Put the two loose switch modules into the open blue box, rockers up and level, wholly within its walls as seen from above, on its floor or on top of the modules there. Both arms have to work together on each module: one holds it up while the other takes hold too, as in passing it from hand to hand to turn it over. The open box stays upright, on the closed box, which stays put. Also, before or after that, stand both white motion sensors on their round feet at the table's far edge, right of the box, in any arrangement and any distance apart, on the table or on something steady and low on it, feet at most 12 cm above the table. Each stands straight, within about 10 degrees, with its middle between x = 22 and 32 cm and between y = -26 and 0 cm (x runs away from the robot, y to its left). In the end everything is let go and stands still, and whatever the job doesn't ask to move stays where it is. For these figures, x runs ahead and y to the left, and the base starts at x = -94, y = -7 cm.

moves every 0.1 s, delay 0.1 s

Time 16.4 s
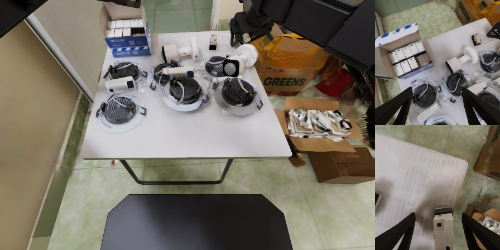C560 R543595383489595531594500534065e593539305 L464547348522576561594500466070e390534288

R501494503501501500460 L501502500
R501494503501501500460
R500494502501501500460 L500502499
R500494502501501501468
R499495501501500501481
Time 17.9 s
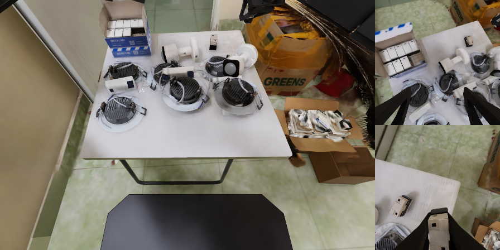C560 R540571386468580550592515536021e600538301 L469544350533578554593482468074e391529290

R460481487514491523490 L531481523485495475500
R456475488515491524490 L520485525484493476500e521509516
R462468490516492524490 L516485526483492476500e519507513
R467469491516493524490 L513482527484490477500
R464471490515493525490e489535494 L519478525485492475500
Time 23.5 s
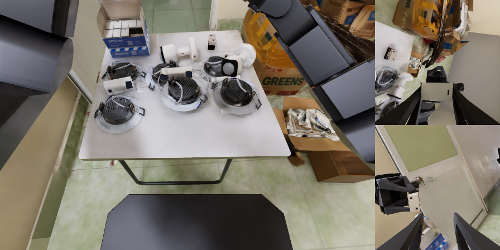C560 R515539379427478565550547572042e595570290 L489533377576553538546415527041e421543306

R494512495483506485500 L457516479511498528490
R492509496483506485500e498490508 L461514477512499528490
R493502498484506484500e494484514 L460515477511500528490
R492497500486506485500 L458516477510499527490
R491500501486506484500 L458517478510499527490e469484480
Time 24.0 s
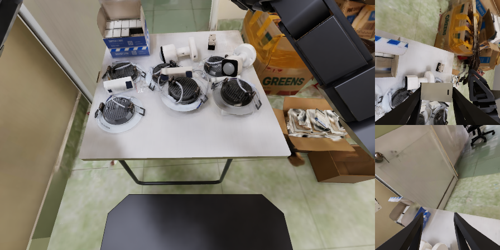C560 R517551380439525575574551543042e596565293 L468543368543575551580443517041e402535298

R491506501484506484500 L460518478510499527490
R490508502483506484500 L468525482508500527490
R487508504483506483500 L471528487509500528490
R488513506482507482500 L484534494508502525490
R492519508482508481500 L494538498507503523490
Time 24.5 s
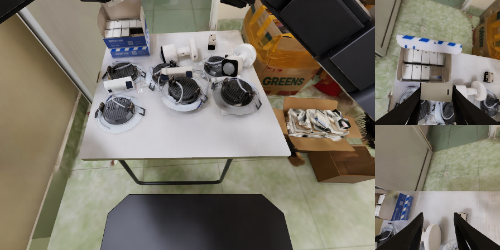C560 R513560379461566565591537518042e588549303 L453555363505576565598483513041e394528293

R499523509481509481500 L497531499504502516490
R504524510481510480500 L499523498501502511490
R506525510483511481500 L501509499502502505490
R506526510484510482500 L502506498e501507500
R515522510488510486500 L502501498
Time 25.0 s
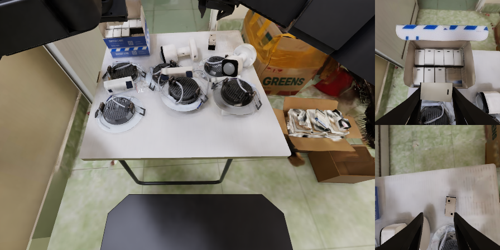C560 R513575379493592539600509496042e574535312 L450563364491572569599501511041e395528294

R526515512493510490500 L502502498
R523504510498507495500 L502502498
R513497508501504497500 L502501498
R506493506 L502501498
R505492505 L502501498
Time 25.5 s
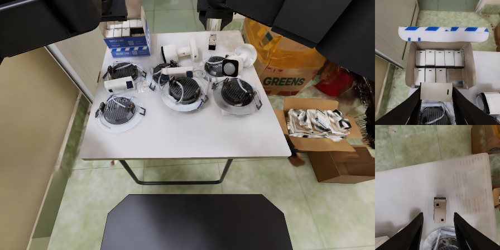C560 R517580380504594533599500489042e568532313 L451563364492572569599500511041e395529294

R505492505 L502500499
R505492505
R504495504
R503498503
R502500501
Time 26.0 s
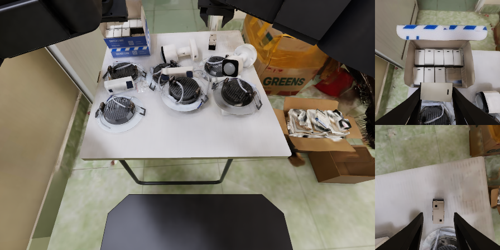C560 R518579381504594534599499488042e568531314 L451563363493572569599500511041e395529294

hold
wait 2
R499502500 L499502504
R498505501 L499503507
R496509500499500501523 L499507516
R495513500499500501523 L498511524
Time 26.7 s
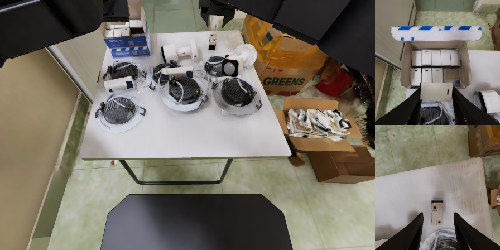C560 R519579382505594535599499487051e568531314 L453564365494572570600500508041e397531294

R495514499499500501514e494500501 L498515528
R493516497e494499501 L498516529499498499490
R496510497 L494516523
R495503499 L488516516499496500490
R494502498 L485515509498496501490
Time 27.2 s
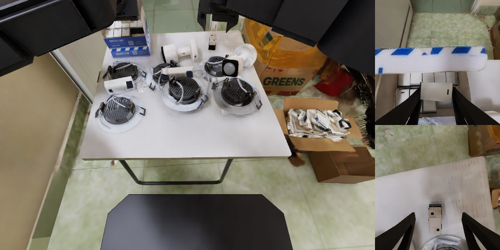C560 R520583383505594534599499487065e567531314 L453570376495572570600499508041e401535297

R493502498 L487513506499497501490
R493501498 L490508504
R493502498 L490507502
R494502498e496495501 L490503503
R497502498e497495501 L490502502499497500490
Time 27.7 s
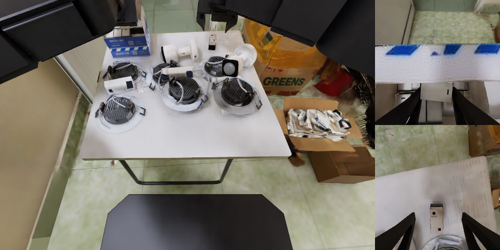C560 R518584382503594533599501487065e567530314 L452573377494572569600500508041e401537297

R501498501 L491502502499497500490
R499497501 L491501502
L491501502
L491501502
L494501502
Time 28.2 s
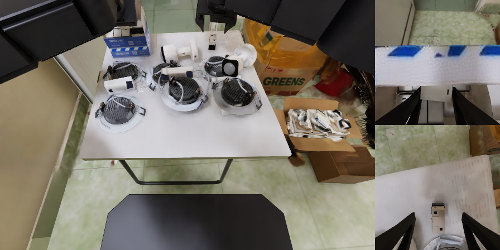C560 R518583382505594534599500487065e566530314 L451574377493572569600500510041e401537297

L495500501
L497500501
L497500500
L497499500
L498499500
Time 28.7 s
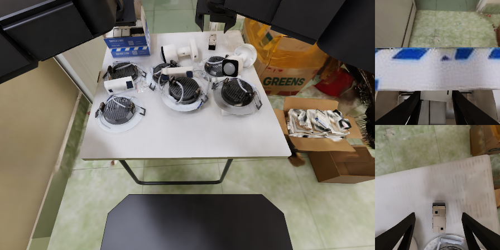C560 R518583382504594534599500487065e566529314 L450574378493572569599500510041e401537297

hold
hold
hold
R501503500
R500506500
R500514499
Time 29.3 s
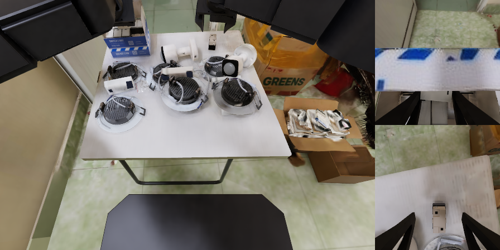C560 R518583383505594535599500487065e566530314 L450574378493572568599500511041e400537296

R500522498
R500526496
R501532494497500500500
R500525495
R500518497
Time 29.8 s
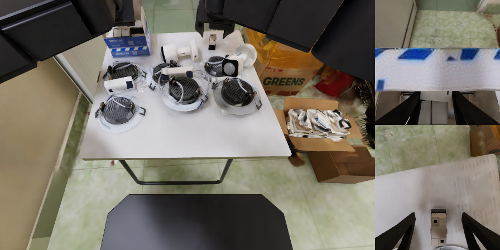C560 R518590383506593535599499487065e566533314 L450574378493573568599500511041e400537296

R499511498
R500510496
R500510496498500500460 L500501500500500500522
R500510496498500500460 L500501500500500500522
R500510496498500500460 L500500500500500500520
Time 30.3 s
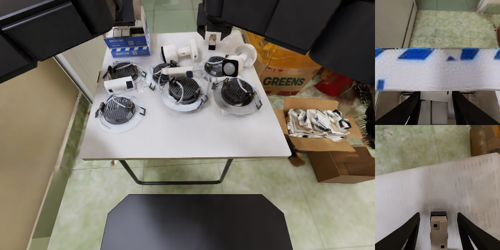C560 R518590383506593535599499487026e565534314 L450574378493573568599500511059e400537296

R499509496499500501468
R500509496499500501480
R500509496498500500480
R501508496498500499480
R501501496 L501496499
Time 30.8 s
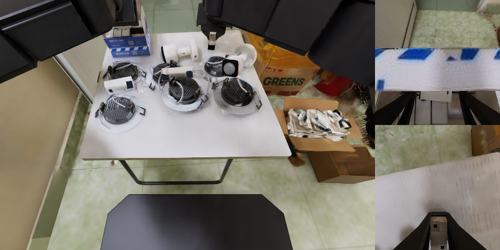C560 R518590383505593535599500487021e566534314 L450574378492573568599500511061e400536296

R501494497 L501492499
R504480499502500501490 L501480496
R508466502505499503490 L501468494502500500500
R508454505513496509490 L499462486
R513449510519496514490 L497464479501501499500
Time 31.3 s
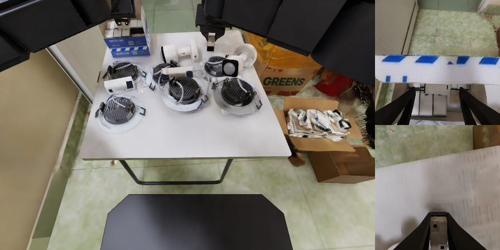C560 R518587382501592539599504490020e570536312 L450565375492573567599499513061e399532296

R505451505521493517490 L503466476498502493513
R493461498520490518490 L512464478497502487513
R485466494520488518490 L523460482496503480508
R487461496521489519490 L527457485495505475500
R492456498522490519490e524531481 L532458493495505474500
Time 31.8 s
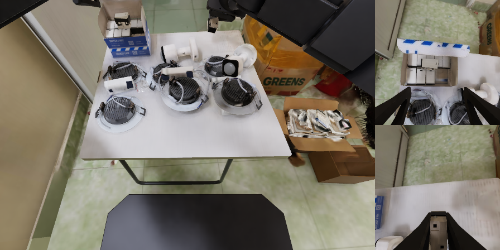C560 R514569383464565567592536515015e587548305 L456547364518579558595470511073e397529295

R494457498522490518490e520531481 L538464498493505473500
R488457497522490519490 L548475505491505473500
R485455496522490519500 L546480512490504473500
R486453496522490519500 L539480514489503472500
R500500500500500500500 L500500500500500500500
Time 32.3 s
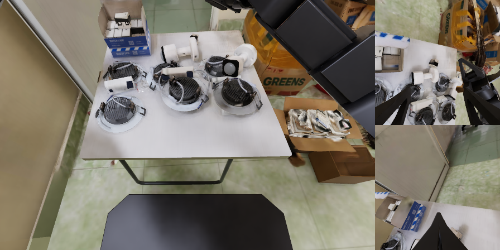C560 R505553381437526573574550546000e592559298 L476535365555571544575435511073e402533298

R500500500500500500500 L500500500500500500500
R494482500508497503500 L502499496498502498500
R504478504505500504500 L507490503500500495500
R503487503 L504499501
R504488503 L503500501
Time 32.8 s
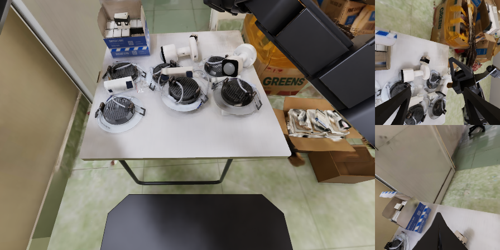C560 R505556380437528573574550545000e592562297 L475535365556571544575434511073e404535299

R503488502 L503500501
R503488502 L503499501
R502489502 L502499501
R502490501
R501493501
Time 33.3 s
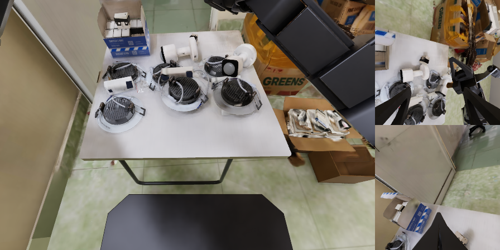C560 R506556381437528573574551545000e592562297 L476535365556571544575434511073e405535300

R500494500
R499495500
R499495500
R500496500
R500497500
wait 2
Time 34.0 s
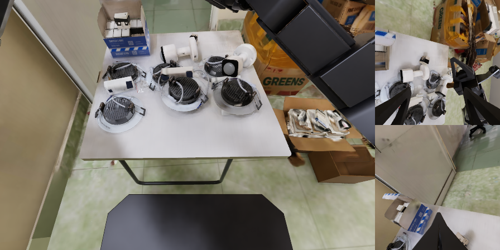C560 R505554381437527573574550545000e591560298 L476535365556571544575434511073e405535300

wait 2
R500501500497501498540 L498499500
R500503500494503496540 L496498500
R490500499489504493540 L486496500
R480500496484504491525 L476494501500498500500
R472500494482504489512 L468491502501496500500
R476506495480506488500 L466489503501496501500e477485485
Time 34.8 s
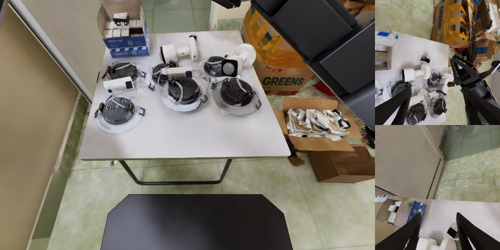C560 R503555380449551569583549526053e586551304 L471534365555571544575435511073e402534298

R488514500478508486500 L482491501501499500500e485485491
R496517503477510485500 L493494500501501501500
R499517505477511484500 L501500498
R498517505478511484500
R499519505478512484500e454462509
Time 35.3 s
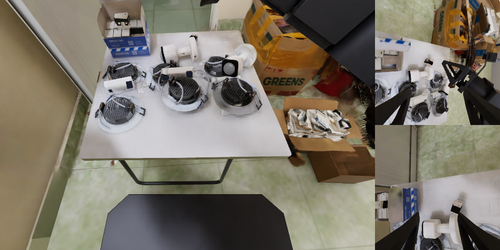C560 R499560377473585546595532496053e568532313 L467531366556570545574434511073e398531296

R501521505477512484500
R503525507479512485500
R506527507481513486500
R519525510487513489500 Le497493498
R530521513492512492500e479491498 Le497493498
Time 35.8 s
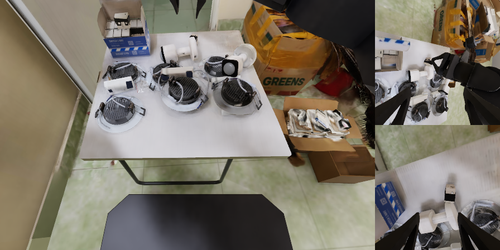C560 R497571377498599516597505475053e548518315 L469532365557570543574434510073e398530296

R525512510496508496500e493492499 L494500501
R521502511501505496500 L496500501
R507499505
R506501503
R507501503
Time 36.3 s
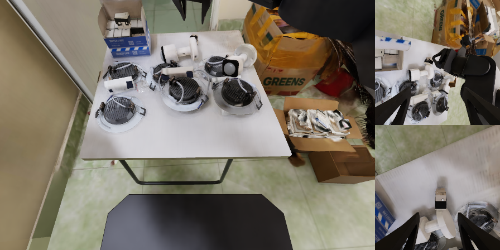C560 R502574378501599511596502470053e543517314 L467531365556570544575434510073e397529295

R506501503
R506501503
R505501502
R503501501
R502501501
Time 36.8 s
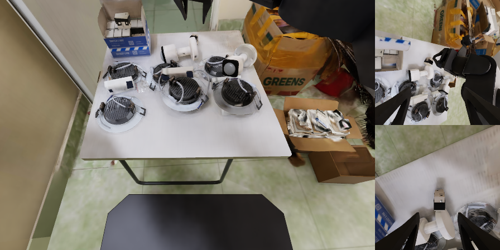C560 R503574379502599511595502469053e543517314 L467531365556570544575434510073e397529295

hold
hold
hold
hold
R500505500
R500509499499500499500
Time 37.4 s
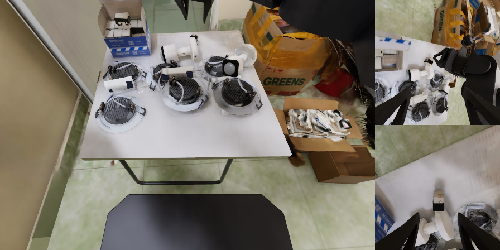C560 R503574379502599512595502469053e543517314 L467531365556570544575434510073e397529295

R499519498498499499500
R498527498498498499500
R495536494497499499500e489514499
R495538493496499499500e488515499
R495528495498498497500
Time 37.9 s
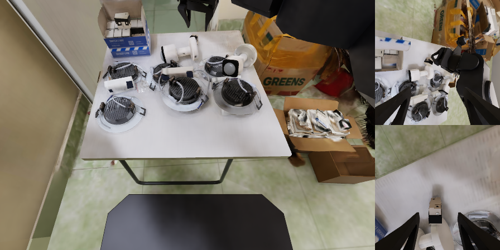C560 R506583381504599511595500469053e543520314 L467531365556570544575434510073e397529295

R491525494
R492520494
R493515495
R493509496
R492508495
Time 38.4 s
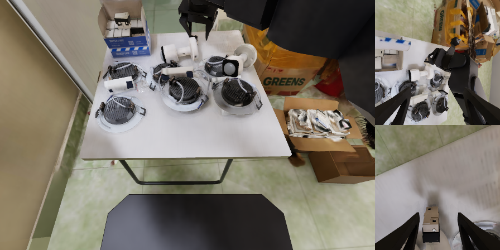C560 R507588381505599510595499469053e541523314 L467531365556570544575434510073e397529295

R491508494499499501460
R490508494499499501460
R490508493499498501460
R491507493499498501478
R491507493498498500479
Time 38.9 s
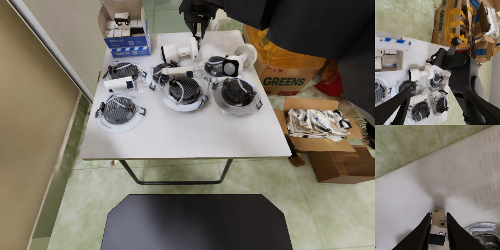C560 R506588381504599511595500468022e541523314 L467531365556570544575434510073e397529295

R493507494498498500479e495501499
R494501496
R495496497
R497483500500499500490
R498469504502498500490
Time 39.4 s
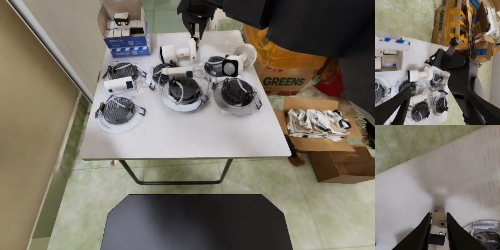C560 R505588380504600509595499470022e543522314 L467531365556570544575434510073e397529295

R514465512508496502490
R530461520514494504490
R538470517517489507490
R535475515520485507490
R519478506520480508490
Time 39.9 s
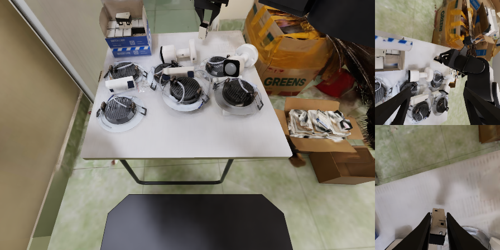C560 R516576387494595531598511485022e561520314 L467531365556570544575434510073e397529295

R512482502520479508490
R514489500519480507490
R520490503518482507490
R524492505519483507490
R524495505520484507490
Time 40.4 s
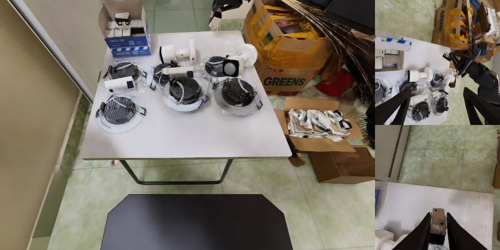C560 R521569390467576555594521528022e588526308 L467531365556570544575434510073e397529295

R522503502518483507490
R522506503518483507490
R522506505518485508490
R525507509518486507490
R522507510519486507490
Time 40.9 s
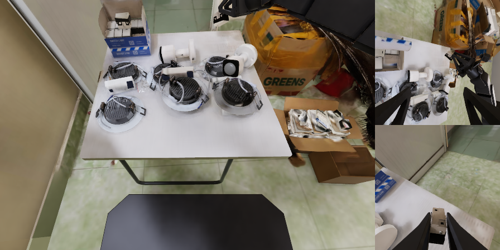C560 R523571389434548558572516568022e600535301 L467531365556570544575434510073e397529295

R517506512518486508490e497515499
R514509512516487508490e488513505
R511511514514489508490
R504518509509493504490
R505523509504498502490
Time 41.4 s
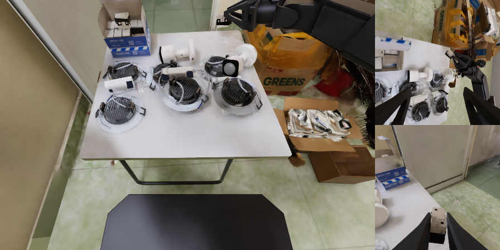C560 R526574391415521548549501587022e598540302 L467531365556570544575434510073e397529295

R515522505502501500490
R524520506500505498490
R519509504500504498490
R512501503
R511498503
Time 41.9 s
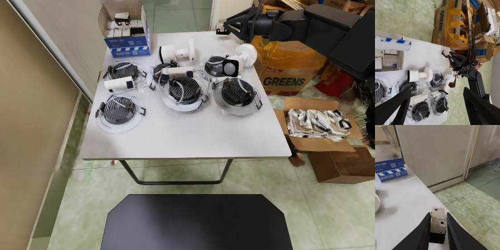C560 R528582391415520548549500587022e594543303 L467531365556570544575434510073e397529295

R511498503
R509498503
R508498503
R507498502
R505498502
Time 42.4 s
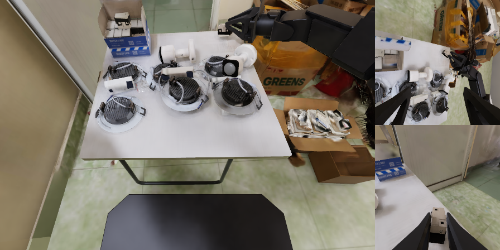C560 R530582391416521549550500586022e594543303 L467531365556570544575434510073e397529295

R502498501
R500498501
R499498500
hold
R499500500502499501490
R500500500503499501490
R501503499506499500490
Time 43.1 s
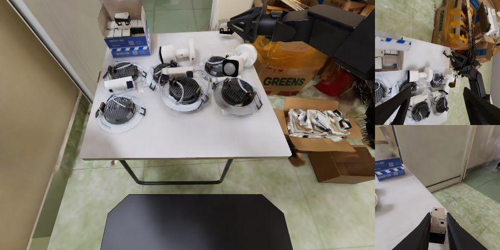C560 R531582392415520550550499586022e595543303 L467531365556570544575434510073e397529295

R500503498510498500490
R498504497509498500490
R499506497507498500490
R498507496504498501490
R498508496
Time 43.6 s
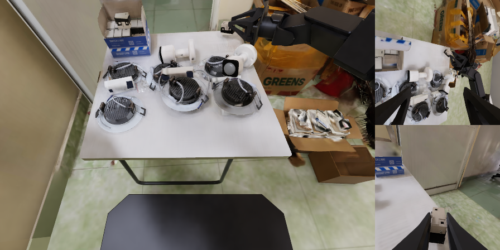C560 R532581391414512550548485586022e595543303 L467531365556570544575434510073e397529295

R498508497500500500535
R498506497500500500535
R497505496500499500530
R497504496499499500510
R497504496
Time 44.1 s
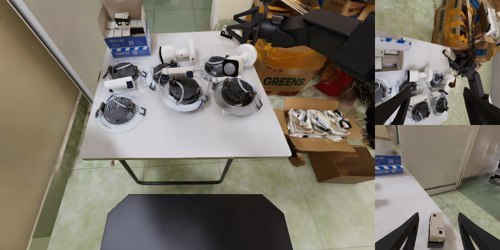C560 R532582392415513551549485586055e595543303 L467531365556570544575434510073e397529295

R497503497
R498501498
R500497500498500498500
R501494500496500494500
R500482502492501488500
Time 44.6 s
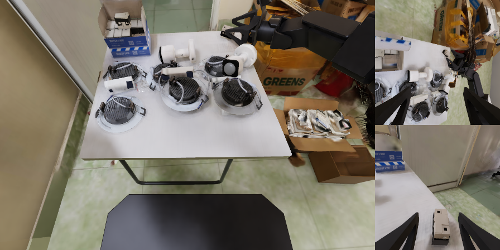C560 R531586390415519550548487587055e595542303 L467531365556570544575434510073e397529295

R500472504490502483500
R494463506491500481511
R490471505489500480511
R480486502486499479506
R468493500485497479500
